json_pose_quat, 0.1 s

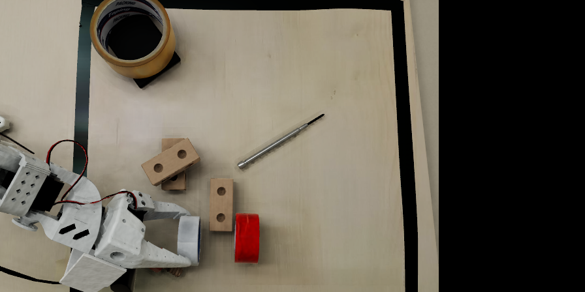R 241 -113 49, 80 -39 -46, -3 -79 62, 51. Camera 286 -73 549, -1 14 -99, 100 1 -1
{"arm": {"position": [0.241, -0.113, 0.049], "rotation": [0.298, 0.843, 0.135, 0.426], "gripper": 0.051}}

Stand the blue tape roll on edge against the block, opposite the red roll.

{"arm": {"position": [0.245, -0.110, 0.043], "rotation": [0.297, 0.843, 0.136, 0.427], "gripper": 0.010}}
